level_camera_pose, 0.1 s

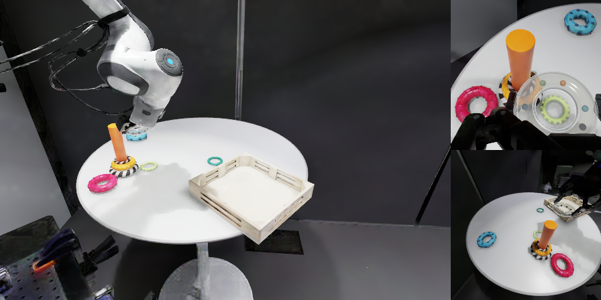R -295 331 757, -50 69 52, 70 -3 71, 84. Camera 529, 0 48 88, 100 -1 0
R426583439450569552570497571084

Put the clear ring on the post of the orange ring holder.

R412572443449571549570500572045
